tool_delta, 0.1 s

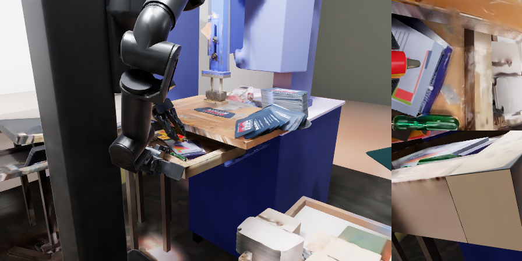R -120 461 1052, 19 40 90, -34 88 -32, 56. L -66 400 1151, 53 79 -31, -65 14 -75, 29. Camera 362, 0 31 95, 100 0 0

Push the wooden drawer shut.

R498504498499500500494 L496502507500500500471
